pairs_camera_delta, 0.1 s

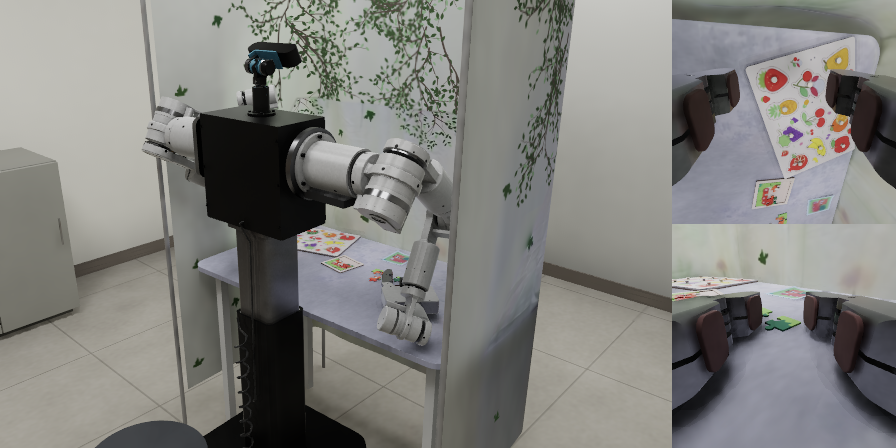R 206 165 2030, -4 -26 96, 100 2 5, 55. L -237 -41 2305, 17 84 52, 64 -49 59, 102. Camera 869, 0 -94 -34

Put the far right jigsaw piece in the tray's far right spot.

R: position x=+0 y=+0 z=+0 rotation rx=-0.1 ry=-0.1 rz=+0.0 grip=-3 | L: position x=+0 y=+0 z=+0 rotation rx=-0.1 ry=+0.0 rz=+0.0
